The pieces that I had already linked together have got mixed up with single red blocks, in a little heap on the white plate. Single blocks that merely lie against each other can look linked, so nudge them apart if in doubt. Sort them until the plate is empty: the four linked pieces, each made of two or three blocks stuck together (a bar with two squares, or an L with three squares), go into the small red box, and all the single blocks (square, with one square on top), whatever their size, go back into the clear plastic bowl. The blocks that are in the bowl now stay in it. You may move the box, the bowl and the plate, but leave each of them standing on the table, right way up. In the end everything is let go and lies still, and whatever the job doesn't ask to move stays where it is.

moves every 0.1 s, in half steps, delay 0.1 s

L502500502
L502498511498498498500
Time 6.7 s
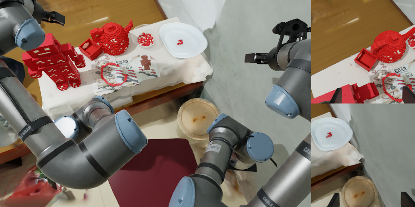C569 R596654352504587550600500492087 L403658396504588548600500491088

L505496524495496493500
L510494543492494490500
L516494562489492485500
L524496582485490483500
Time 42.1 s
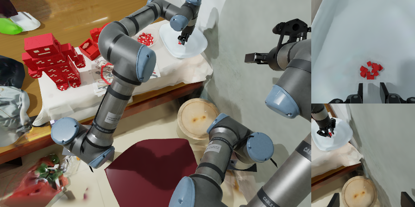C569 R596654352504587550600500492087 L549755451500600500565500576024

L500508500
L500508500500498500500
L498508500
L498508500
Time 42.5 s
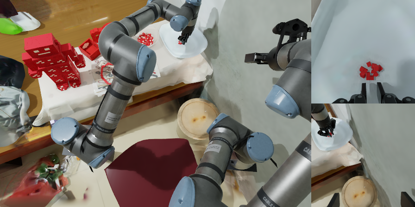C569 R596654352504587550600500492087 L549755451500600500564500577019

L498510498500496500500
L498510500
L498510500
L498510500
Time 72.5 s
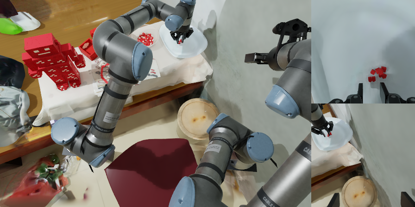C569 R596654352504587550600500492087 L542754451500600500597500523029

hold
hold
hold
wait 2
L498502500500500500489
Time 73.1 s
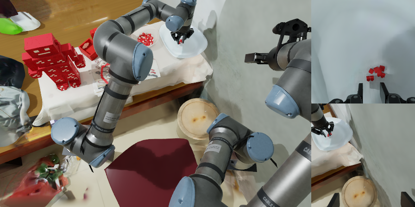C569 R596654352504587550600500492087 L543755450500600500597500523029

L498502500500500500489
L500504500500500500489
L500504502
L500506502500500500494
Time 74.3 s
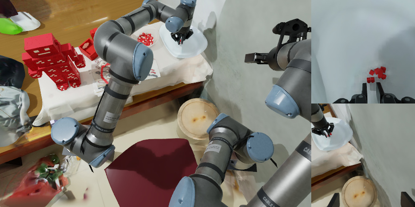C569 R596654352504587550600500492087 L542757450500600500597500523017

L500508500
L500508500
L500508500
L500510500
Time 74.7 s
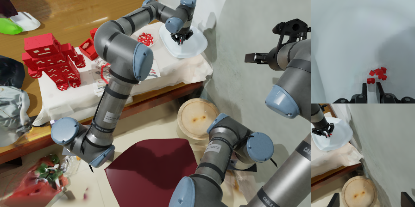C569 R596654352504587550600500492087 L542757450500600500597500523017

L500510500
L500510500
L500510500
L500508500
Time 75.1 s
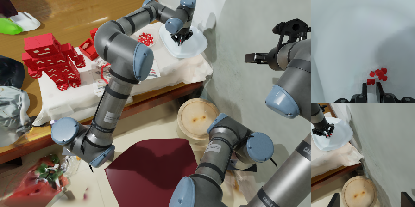C569 R596654352504587550600500492087 L542758450500600500597500523017

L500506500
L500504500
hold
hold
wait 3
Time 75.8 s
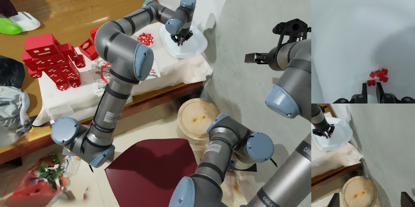C569 R596654352504587550600500492087 L542759450500600500597500523017

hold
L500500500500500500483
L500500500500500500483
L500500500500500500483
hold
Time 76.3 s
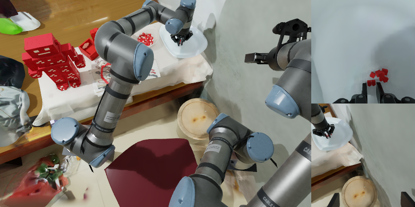C569 R596654352504587550600500492087 L542759450500600500597500523011

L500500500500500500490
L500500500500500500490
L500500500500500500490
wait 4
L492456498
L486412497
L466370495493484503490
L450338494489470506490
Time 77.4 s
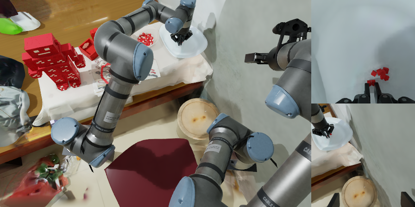C569 R596654352504587550600500492087 L541754450499600499597501524011

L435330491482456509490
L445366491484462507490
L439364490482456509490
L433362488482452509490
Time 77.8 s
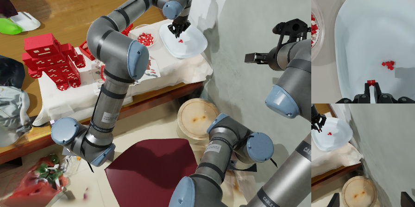C569 R596654352504587550600500492087 L534737449497600492592506538011

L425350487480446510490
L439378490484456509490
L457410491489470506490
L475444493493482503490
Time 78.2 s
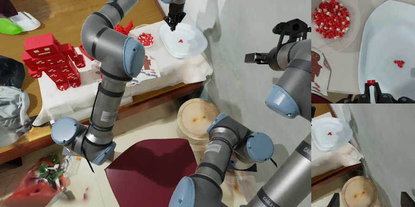C569 R596654352504587550600500492087 L527722448495599484583513555011

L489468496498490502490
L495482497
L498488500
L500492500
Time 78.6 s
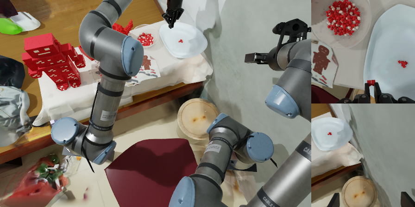C569 R596654352504587550600500492087 L525719448495598482580515558011

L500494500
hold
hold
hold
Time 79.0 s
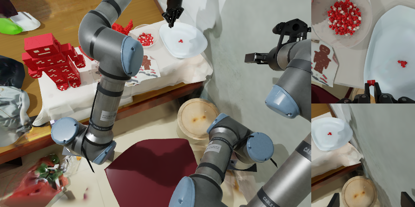C569 R596654352504587550600500492087 L525717448495598483580514559011

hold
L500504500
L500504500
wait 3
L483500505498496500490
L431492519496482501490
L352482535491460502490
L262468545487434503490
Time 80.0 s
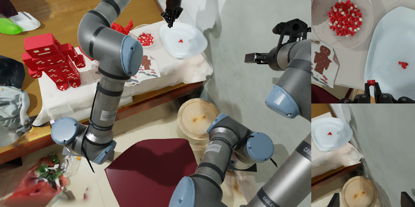C569 R596654352504587550600500492087 L521718449496598481578515561011

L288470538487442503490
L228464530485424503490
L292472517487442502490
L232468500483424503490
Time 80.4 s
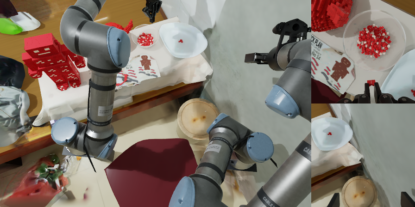C569 R596654352504587550600500492087 L492714454500597475558520579011

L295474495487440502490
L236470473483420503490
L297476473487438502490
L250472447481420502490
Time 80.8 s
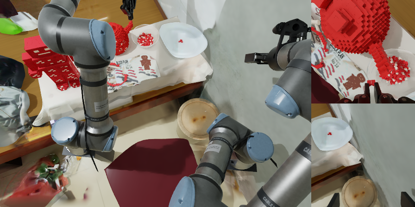C569 R596654352504587550600500492087 L464711453507595470533526591011

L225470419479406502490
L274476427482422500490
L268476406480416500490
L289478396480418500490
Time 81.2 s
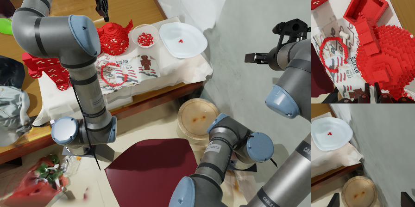C569 R596654352504587550600500492087 L434708445517593467501533594011

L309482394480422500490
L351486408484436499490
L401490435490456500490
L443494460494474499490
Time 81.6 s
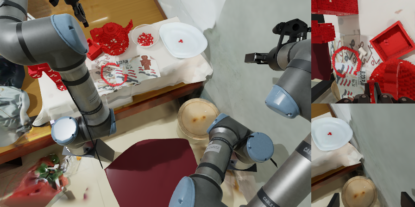C569 R596654352504587550600500492087 L413706434527590467474540588011

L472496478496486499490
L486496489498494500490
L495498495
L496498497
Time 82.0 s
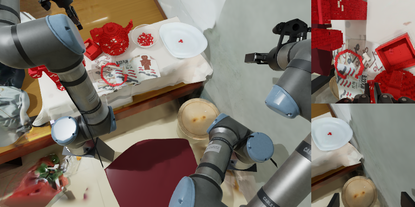C569 R596654352504587550600500492087 L409706431529590467469541586011

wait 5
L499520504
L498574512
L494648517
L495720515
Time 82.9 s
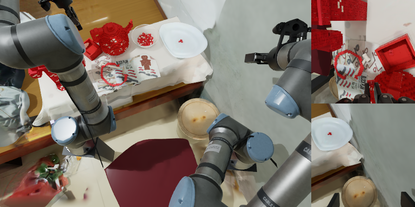C569 R596654352504587550600500492087 L409710432529590467469541586011

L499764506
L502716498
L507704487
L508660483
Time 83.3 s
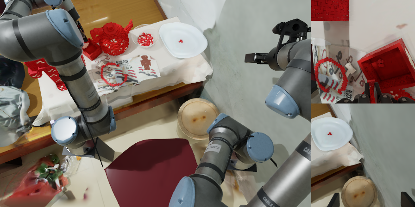C569 R596654352504587550600500492087 L408737433529590467469541586011

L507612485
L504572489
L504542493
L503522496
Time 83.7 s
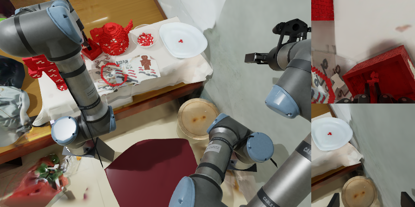C569 R596654352504587550600500492087 L409750431529590467469541586011

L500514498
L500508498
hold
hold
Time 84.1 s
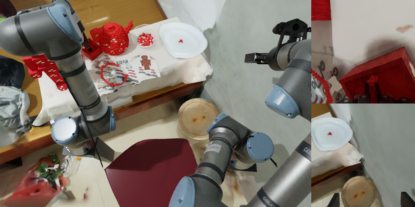C569 R596654352504587550600500492087 L409752431529590467469541586011

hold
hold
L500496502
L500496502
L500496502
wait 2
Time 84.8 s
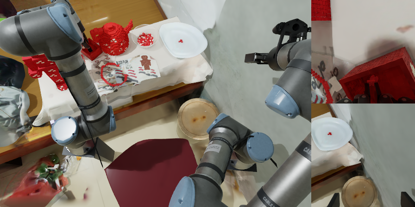C569 R596654352504587550600500492087 L409752431529590467469542585011

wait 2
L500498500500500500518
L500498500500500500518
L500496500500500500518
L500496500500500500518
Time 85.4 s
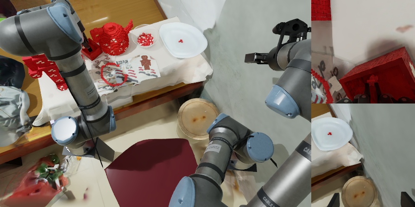C569 R596654352504587550600500492087 L409751431529590467469542586013

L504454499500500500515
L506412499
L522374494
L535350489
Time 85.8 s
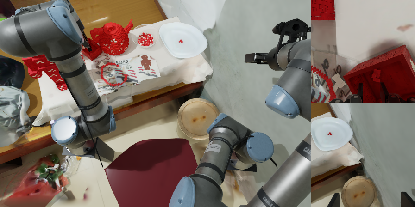C569 R596654352504587550600500492087 L410745431529590467469542586028

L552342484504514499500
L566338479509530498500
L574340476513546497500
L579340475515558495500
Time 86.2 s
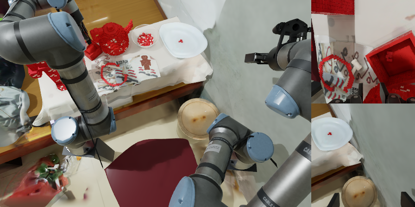C569 R596654352504587550600500492087 L416726429528590467476540588028

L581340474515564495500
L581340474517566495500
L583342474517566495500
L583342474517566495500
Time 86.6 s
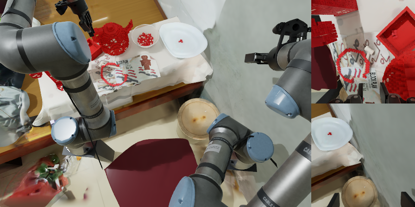C569 R596654352504587550600500492087 L426707426521592467501534594028

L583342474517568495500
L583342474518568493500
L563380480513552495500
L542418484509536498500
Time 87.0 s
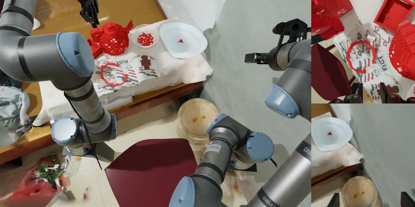C569 R596654352504587550600500492087 L435688423514594469528527592028

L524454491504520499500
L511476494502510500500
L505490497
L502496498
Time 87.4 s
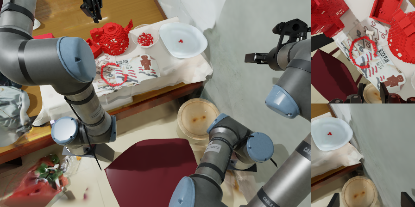C569 R596654352504587550600500492087 L438683422512595470535525590028

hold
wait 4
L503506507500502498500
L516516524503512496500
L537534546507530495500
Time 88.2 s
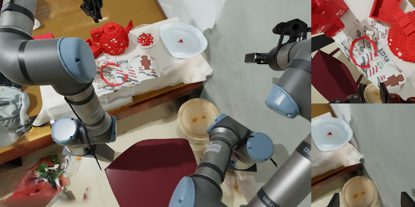C569 R596654352504587550600500492087 L439682422511595470536524590028

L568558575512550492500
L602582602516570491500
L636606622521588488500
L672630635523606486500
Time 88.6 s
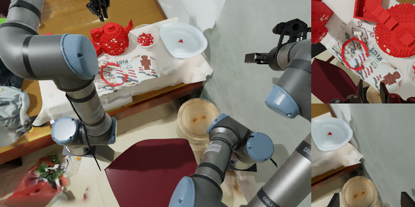C569 R596654352504587550600500492087 L447689432508596473556518581028

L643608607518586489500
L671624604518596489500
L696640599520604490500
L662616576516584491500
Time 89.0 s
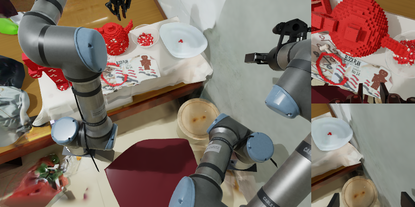C569 R596654352504587550600500492087 L467703446503598479584509554028

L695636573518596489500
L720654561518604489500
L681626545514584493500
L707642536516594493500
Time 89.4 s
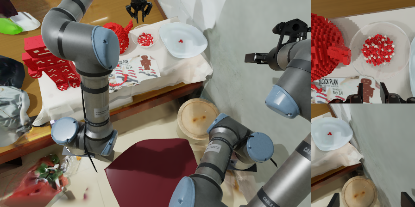C569 R596654352504587550600500492087 L490720454500599486599502517028

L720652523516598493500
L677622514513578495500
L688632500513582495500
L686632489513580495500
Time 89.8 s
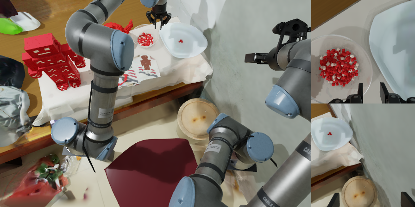C569 R596654352504587550600500492087 L513735457499600493598500481028

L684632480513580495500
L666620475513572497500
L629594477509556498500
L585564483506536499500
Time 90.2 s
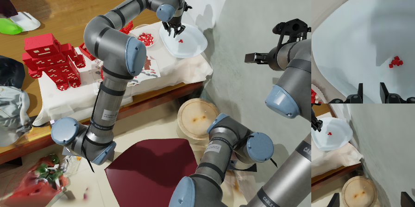C569 R596654352504587550600500492087 L534750455500600498587500451028

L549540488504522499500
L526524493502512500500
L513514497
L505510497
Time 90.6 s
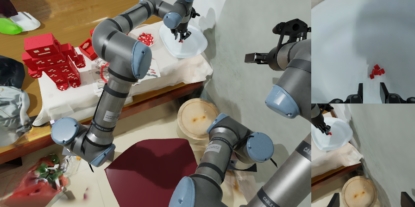C569 R596654352504587550600500492087 L540754454500600500583500444028

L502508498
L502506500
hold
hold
